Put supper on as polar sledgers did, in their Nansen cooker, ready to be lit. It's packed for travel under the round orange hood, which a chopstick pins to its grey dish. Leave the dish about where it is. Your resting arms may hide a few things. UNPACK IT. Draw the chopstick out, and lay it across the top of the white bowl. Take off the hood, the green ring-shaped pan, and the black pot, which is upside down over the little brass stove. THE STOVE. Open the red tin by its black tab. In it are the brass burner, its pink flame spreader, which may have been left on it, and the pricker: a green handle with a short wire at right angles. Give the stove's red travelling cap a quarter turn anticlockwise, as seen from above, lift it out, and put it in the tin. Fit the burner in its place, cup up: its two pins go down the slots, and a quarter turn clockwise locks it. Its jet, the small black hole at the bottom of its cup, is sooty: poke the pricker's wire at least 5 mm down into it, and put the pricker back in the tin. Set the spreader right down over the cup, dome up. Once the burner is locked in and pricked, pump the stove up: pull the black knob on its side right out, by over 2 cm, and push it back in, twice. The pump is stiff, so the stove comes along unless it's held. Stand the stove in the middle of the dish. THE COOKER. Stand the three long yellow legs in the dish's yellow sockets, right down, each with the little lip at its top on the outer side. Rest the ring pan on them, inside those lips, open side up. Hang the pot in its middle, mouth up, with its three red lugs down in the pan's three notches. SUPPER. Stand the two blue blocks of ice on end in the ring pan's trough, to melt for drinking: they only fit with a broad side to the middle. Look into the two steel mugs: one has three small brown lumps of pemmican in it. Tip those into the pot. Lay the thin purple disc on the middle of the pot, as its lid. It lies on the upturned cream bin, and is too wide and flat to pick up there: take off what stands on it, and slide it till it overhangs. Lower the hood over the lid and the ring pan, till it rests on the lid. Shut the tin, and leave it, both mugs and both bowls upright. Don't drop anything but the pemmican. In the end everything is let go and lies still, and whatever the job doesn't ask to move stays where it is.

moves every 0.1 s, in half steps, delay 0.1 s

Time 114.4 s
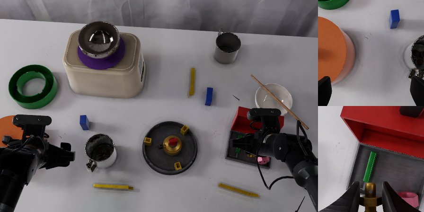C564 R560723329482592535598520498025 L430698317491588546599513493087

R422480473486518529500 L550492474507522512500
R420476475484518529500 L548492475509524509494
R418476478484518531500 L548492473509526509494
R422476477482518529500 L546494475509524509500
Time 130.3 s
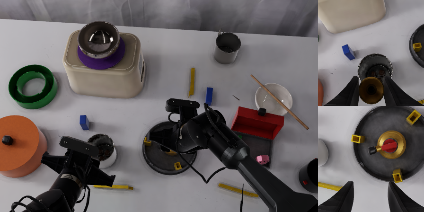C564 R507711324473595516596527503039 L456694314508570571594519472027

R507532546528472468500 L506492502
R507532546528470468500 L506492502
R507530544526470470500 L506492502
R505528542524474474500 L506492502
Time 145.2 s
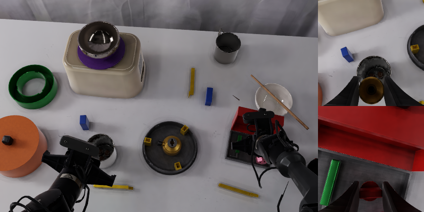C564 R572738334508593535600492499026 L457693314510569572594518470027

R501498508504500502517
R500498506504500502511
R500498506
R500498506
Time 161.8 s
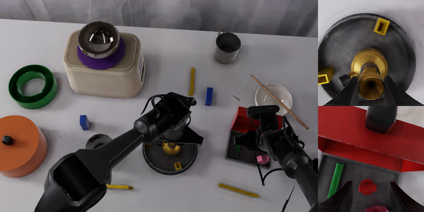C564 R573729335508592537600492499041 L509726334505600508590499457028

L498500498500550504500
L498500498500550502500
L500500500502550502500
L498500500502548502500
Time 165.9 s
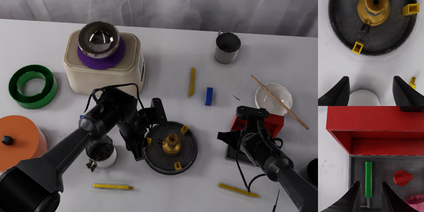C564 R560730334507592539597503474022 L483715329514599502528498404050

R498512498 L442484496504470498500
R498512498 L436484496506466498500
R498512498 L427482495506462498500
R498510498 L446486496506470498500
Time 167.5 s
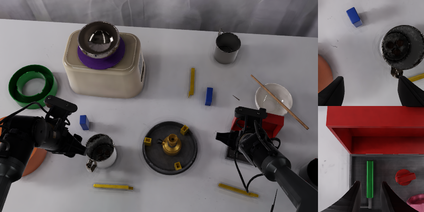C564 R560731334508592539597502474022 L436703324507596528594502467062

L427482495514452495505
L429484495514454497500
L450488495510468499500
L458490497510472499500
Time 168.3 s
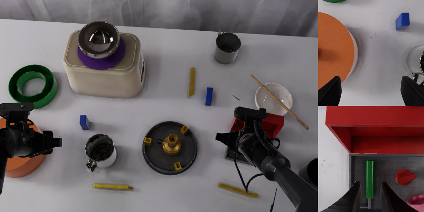C564 R560731334508592538597502475022 L419700323498593537600500506067

L476500498506486500500
L478502500506488502500
L480502499506488502500
L480502499508486501500
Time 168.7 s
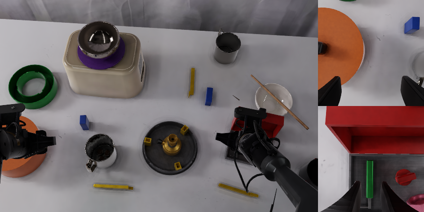C564 R560731334508592538597502475022 L416700322496592538599499512067

L480502499506488502500
L484500499506492502500
L490498501504496502500
L494498500
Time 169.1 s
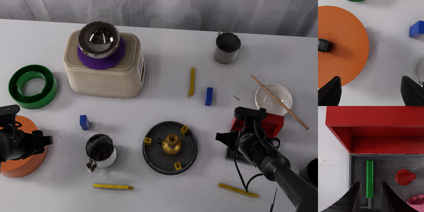C564 R560731334508592539597502475022 L414700322494592539598499517067

L496498500
L496498500
L496498500
L496498500
L496498500
L496498500
hold
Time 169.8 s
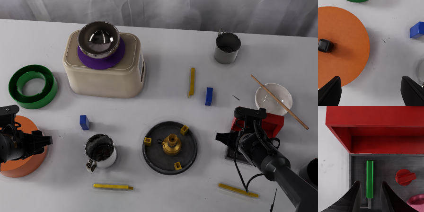C564 R560731334508592539597502475022 L414700322494591540598499517067

hold
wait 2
R500530506
R501558512
R503556512
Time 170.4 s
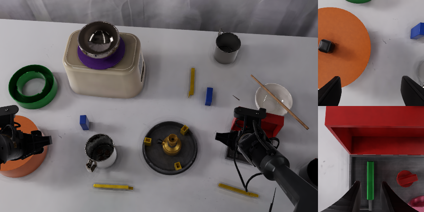C564 R560735335508592539597502475022 L414700322493591541598499518067

R502546506
R504536506
R506526502
R506514500
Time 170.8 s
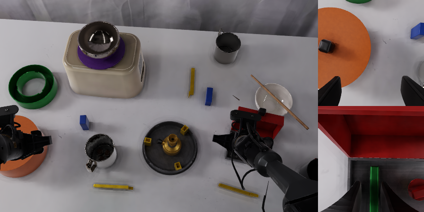C564 R559742336508592539597502476022 L414700322493591541598499518067

R508506497
R508502497
R508502495498502500492
R508502495498502500492
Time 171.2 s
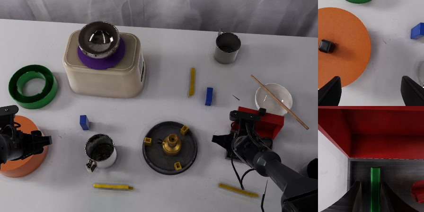C564 R559742336508592539597502476019 L414700322493591541598499518067

R508502495498502500488
R508502495498502500490
R508502495498502500492
R508504495498502500495
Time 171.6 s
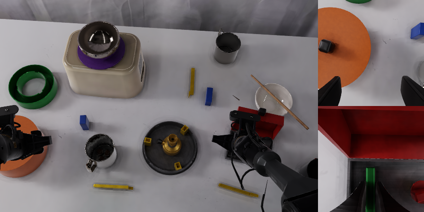C564 R559742336508592539597502476011 L414700322493591541598499518067

R508502495498502500495
R505480492
R505458488
R505438484
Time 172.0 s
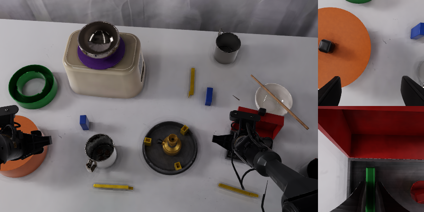C564 R559741336507592539597502477011 L414700322493591541598499518067

R503426484
R499444490
R498466496
R498482498
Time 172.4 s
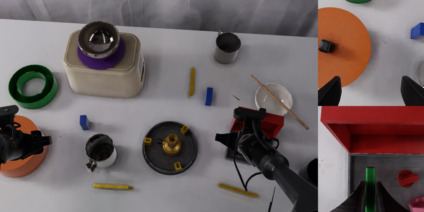C564 R560733334508592538597501475011 L414700322493591541598499518067

R498486500
R498486502
R498486502
R498486502
R496486502
R496486502
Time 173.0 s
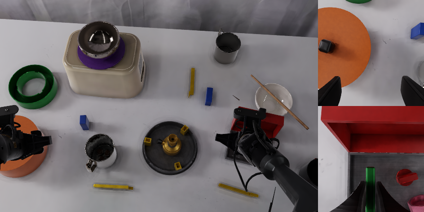C564 R560733333508592537597501475011 L414700322493591541598499518067

R498488500
R498490500
R498492500
R498492500
R500492500
R500492500
R498492500
R498492500
R498492500
R498492500
R498492500
R486486501501488490490
R472480502503476482490
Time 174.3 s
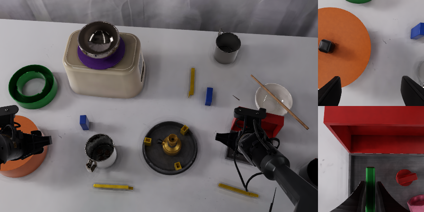C564 R559732333509592538597501476011 L414700322493591541598499518067

R464478504504468474490
R462476507506466470490
R464476506508466469490
R464478504508466467490
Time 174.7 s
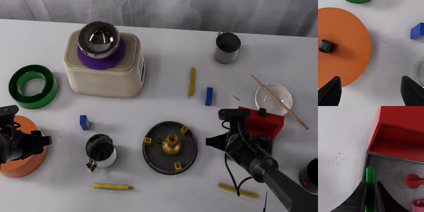C564 R552728334514590542599487496011 L414700322493591541598499518067

R464480504508468467490
R464480506510468467490
R466482506510470465490
R466484506512470465490
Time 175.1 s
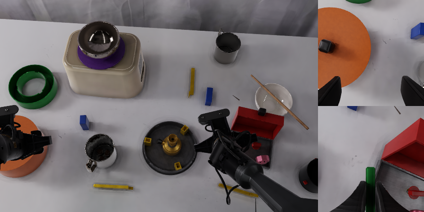C564 R545725335519584550594470514011 L414700322493591541598499518067

R466484506512470465490
R466484506514470465490
R464482506516472465490
R464480508518472465490
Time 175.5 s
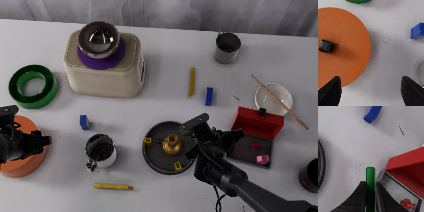C564 R538722335523577560583452529011 L414700322493591541598499518067

R463480509518472465490
R463478511520472465490
R461478511522474466490
R461476511522474466490
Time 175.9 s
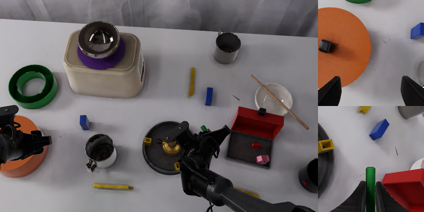C564 R531718336525566571567435537011 L414700322493591541598499518067

R461476509524474468490
R459474509526474468490
R459476509528474468490
R458478507528474468490
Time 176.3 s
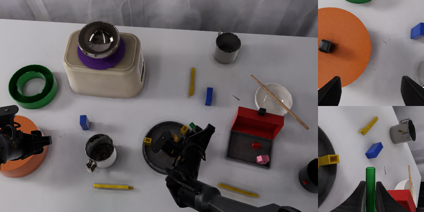C564 R523714337522552583549421537011 L414700322493591541598499518067

R462480507526476470490
R468482504524480474490
R474484504521484479490
R480494503517490485490
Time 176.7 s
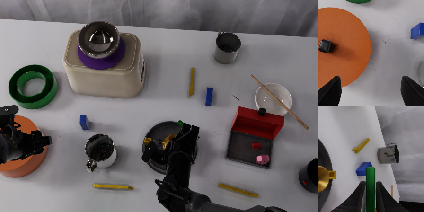C564 R515711338516539591533411532011 L414700322493591541598499518067

R486502503511494489490
R488508503510496493490
R488508503508496495490
R486506505508498495490
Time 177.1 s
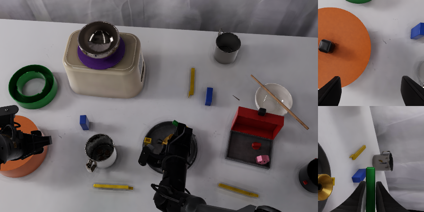C564 R513712338514535593528409530011 L414700322493591541598499518067

R486506505508498495490
R490502505508498497490
R496496504506500498490
R498494502
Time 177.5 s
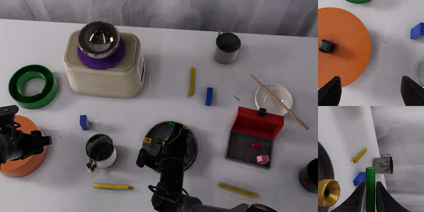C564 R511714338513534593526408530011 L414700322493591541598499518067

R500494502
R500496502
R502496502
R502496502
R502498502
R502498502
R502496502
R502496502
R502496502
R502496502
R502496502
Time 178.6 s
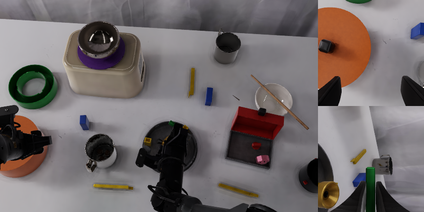C564 R511713339513533594526408529011 L414700322493591541598499518067

hold
hold
hold
hold
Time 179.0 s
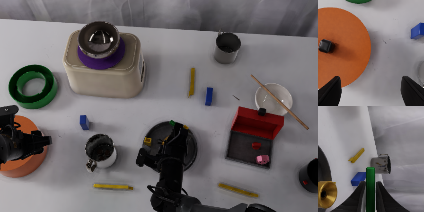C564 R511713339514532594525407528011 L414700322493591541598499518067

hold
R476500506
R459502509
R456502507
R464506504
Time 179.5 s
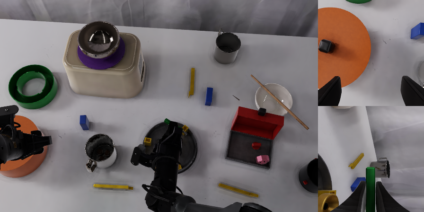C564 R505713340512531594525407527011 L414700322493591541598499518067

R472508504
R476508504
R480506503
R484506503
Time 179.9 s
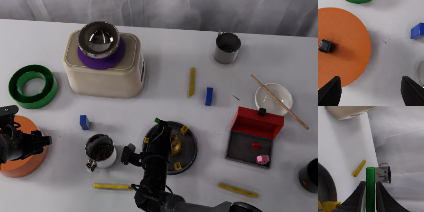C564 R500713341512531594525407527011 L414700322493591541598499518067

R492512501
R500518500
R504520498
R504518498
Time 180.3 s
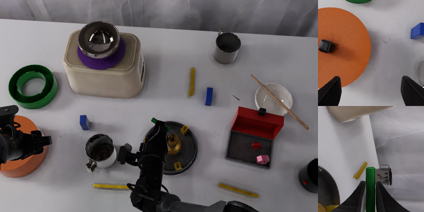C564 R499715341513531594524407527011 L414700322493591541598499518067

R504512498
R504508500
R504504500
R502504498
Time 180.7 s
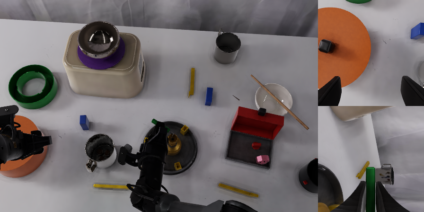C564 R499717341513531594525407527011 L414700322493591541598499518067

R502504498
R502504498
R504502500
R504502500
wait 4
R502502496
R502502496
R502502496
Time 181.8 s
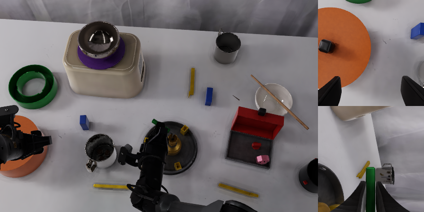C564 R499717341513531594525407527011 L414700322493591541598499518067

hold
R502500500
R502500502
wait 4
R504500502
R506502502
R506502502
R504500502
R502502502
R502506502
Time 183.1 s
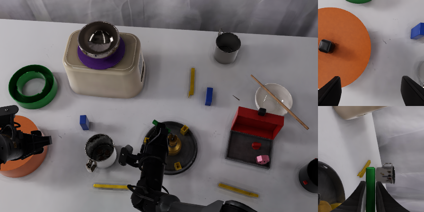C564 R499717341513532594525407528011 L414700322493591541598499518067

R500512502
R500516502
R500520502
R500520502
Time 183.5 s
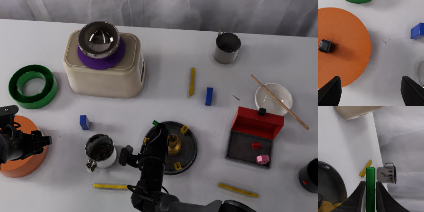C564 R499719341514532594526407528011 L414700322493591541598499518067

R500518502
R500514502
R500510502
R500506502
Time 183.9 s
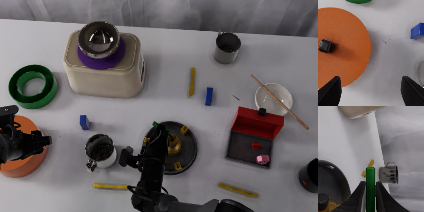C564 R499721341514532594526407528011 L414700322493591541598499518067

R500504502
R500504502
R500504500
R500504500
R500504502
R500504502
R500504500
R500504500
R500504502
R500504502
R500504502
R500504502
R504466498
R508430495498500500490
R533440482488504505490
R556466466477510510490
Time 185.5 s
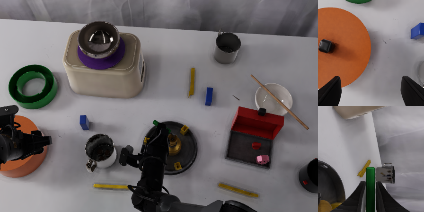C564 R500714340514532594525407528011 L414700322493591541598499518067

R566498461473512512490
R573516461469516516490
R576522463469518520490
R558516472475516516490
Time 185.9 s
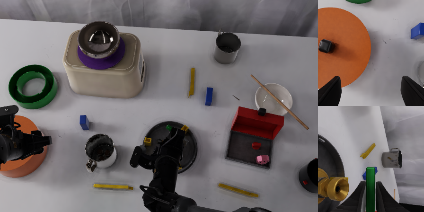C564 R512715334519547586535415539011 L414700322493591541598499518067

R558516476475518520490
R562518476474522524490
R569520477474526530490
R567520479474528532490
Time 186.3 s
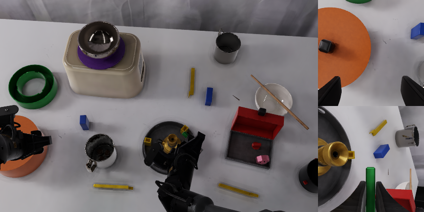C564 R523717330523560576550425544011 L414700322493591541598499518067

R561520484476530532490
R557520486478530532490
R553518490480530533490
R549518491482532533490
